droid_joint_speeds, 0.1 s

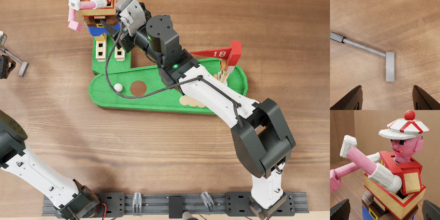R joints 38 117 88 24 -9 -6, 474 155 283, 68 73 -8, 73 -68 8, 70. L joints 39 127 108 -52 20 52, 430 529 104, 47 -7 -88, -26 -97 -6, 50. Camera 32 22 907, 28 1 -96, -1 -100 -1

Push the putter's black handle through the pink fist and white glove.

[0.00, 0.00, 0.00, 0.00, 0.00, 0.00, 0.29, -0.01, 0.05, -0.05, 0.05, -0.01, -0.02, 0.51]
